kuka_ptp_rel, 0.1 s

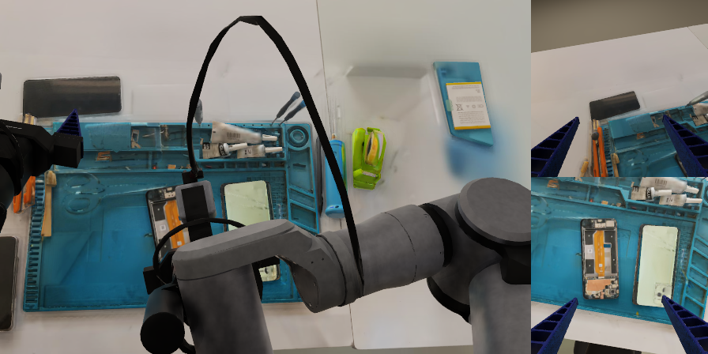R joints -68 -28 73 -125 -43 99 3, 272 3 115, 36 8 -93, 21 -98 0, 102. L joints -9 10 7 -138 15 84 93, 442 223 220, 81 -12 -57, -16 -99 -3, 103. Camera 166 -2 861, 28 -10 -96, -2 -100 10

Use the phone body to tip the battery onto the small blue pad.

R: PTP_REL {A1 0.15, A2 0.29, A3 0.37, A4 0.24, A5 0.24, A6 -0.08, A7 0.05}
R: GRIP(103.2)
